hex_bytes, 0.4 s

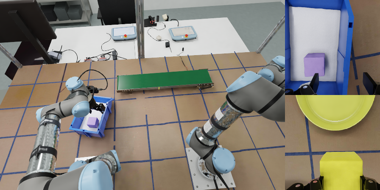R 727 960 628, -14 99 -1, 7 0 -100, 52. L -317 893 438, 9 100 1, 99 -9 -9, 79. Camera 1093, -2 84 54, 100 2 0

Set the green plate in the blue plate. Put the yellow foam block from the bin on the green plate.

A907DF8547F98E5800DCA7966E283186D7F181C19D
